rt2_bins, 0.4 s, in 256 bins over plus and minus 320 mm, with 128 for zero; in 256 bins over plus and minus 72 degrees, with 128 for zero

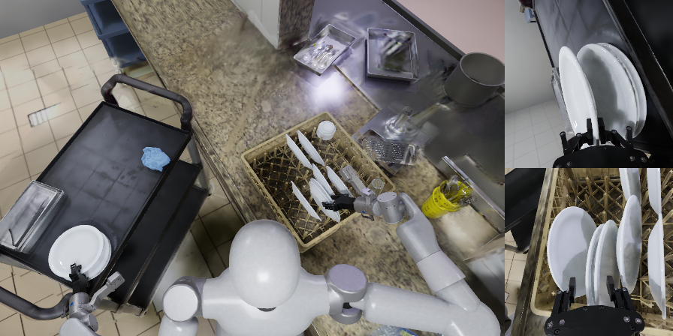R 348 -267 212, 41 51 -76, 61 -77 -19, 46. L 128 668 129, 78 42 -46, -41 -21 -89, 8. Camera -91 37 1308, 47 -1 -88, -2 -100 0

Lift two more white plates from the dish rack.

0 129 131 120 128 128 128 110 127 127 120 128 128 128 255
